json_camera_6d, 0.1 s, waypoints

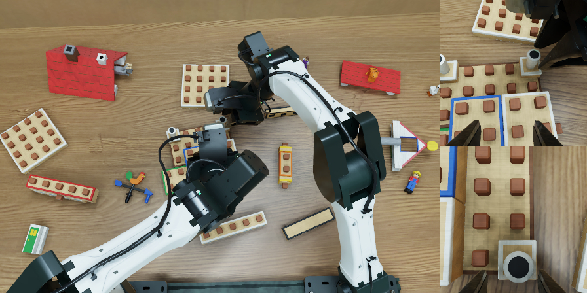R 20 -69 913, -49 41 77, -23 -91 34, 32. L -16 11 793, -7 -48 87, 99 -14 0, 32. Camera 906, 0 -34 -94
{"right": {"position": [0.020, -0.069, 0.913], "rotation": [-0.841, 0.011, -0.541, -0.228, -0.914, 0.335], "gripper": 0.032}, "left": {"position": [-0.016, 0.011, 0.793], "rotation": [-0.116, -0.864, -0.489, 0.991, -0.136, 0.005], "gripper": 0.032}}

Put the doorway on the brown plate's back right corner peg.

{"right": {"position": [0.054, -0.090, 0.867], "rotation": [-0.862, -0.052, -0.505, -0.125, -0.943, 0.309], "gripper": 0.032}, "left": {"position": [-0.070, 0.004, 0.800], "rotation": [-0.225, -0.865, -0.449, 0.966, -0.257, 0.011], "gripper": 0.032}}
